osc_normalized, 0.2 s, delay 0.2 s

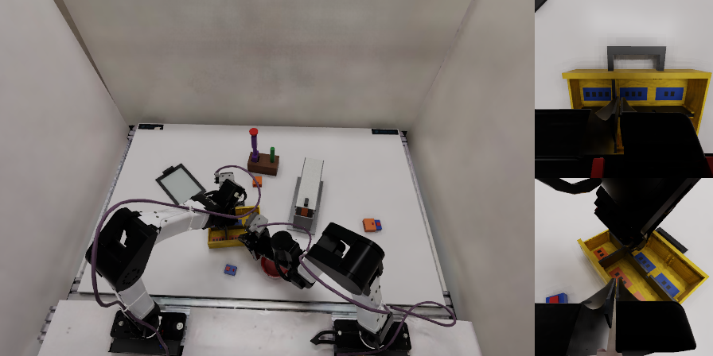R 255 69 59, 50 85 -19, 86 -51 0, 0. L 332 129 42, 57 7 -82, 12 -99 0, 4. Camera -127 -36 968, 56 3 -83, 4 -100 -1

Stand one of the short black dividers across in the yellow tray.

[0.000, 0.000, 0.000, 0.000, 0.000, 0.000, 1.00, -0.001, -0.001, -0.013, 0.000, 0.000, 0.000, 1.00]
